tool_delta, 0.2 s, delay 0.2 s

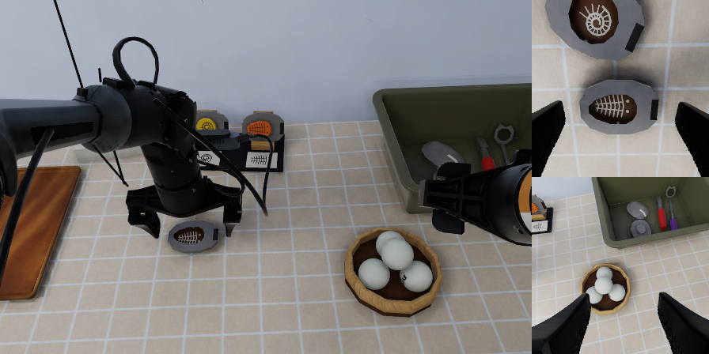R 193 306 261, 10 76 64, 99 1 -16, 65. L -114 494 386, 0 99 11, 100 0 1, 96. Camera 525, -2 71 70, 100 2 0

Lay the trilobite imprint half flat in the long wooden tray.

R500500500500500500501 L497498513501499499501
